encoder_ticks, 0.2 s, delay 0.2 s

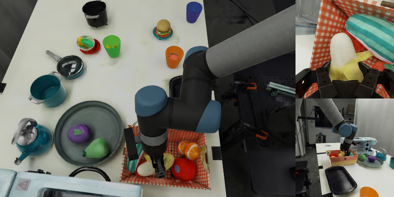R joints -186 -70 122 -132 -70 -25, 471 167 73, -12 36 -93, 27 -88 -38, 48. Camera 499 274 750, 2 -46 -89, -100 -7 1
-74,1247,3432,549,1253,1759,48

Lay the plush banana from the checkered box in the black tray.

-85,1173,3446,612,1251,1749,8
